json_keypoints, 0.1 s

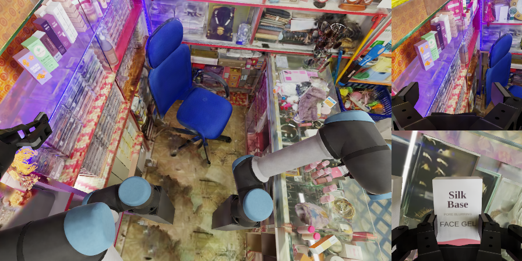R 278 -815 26, 0 0 -100, -95 -33 0, 43. L 46 396 743, 86 28 -43, 26 -96 -11, 85. Camera -135 6 1122, 46 3 -89, 11 -99 2
{"right": {"points": [278.7, -814.8, 146.4, 308.3, -804.2, 26.4, 248.6, -824.8, 26.5]}, "left": {"points": [-56.9, 361.9, 795.5, 59.4, 345.4, 737.5, 32.2, 446.0, 749.4]}}

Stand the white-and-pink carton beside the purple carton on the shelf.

{"right": {"points": [278.5, -814.9, 166.7, 300.4, -807.1, 46.7, 256.2, -822.4, 46.8]}, "left": {"points": [-57.0, 361.8, 795.7, 59.3, 345.3, 737.8, 32.1, 446.0, 749.6]}}
